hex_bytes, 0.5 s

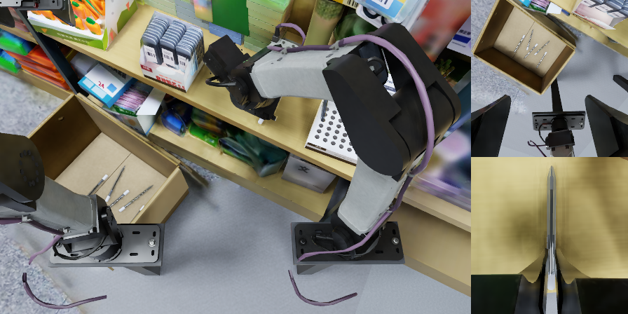R 82 684 414, 37 76 53, 86 -7 -50, 7. L -281 399 391, 2 89 46, 100 -2 0, 87. Camera 1154, 1 92 39, 100 -1 0

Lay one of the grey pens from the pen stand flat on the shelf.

802808800800800800BE9800800800800800800000
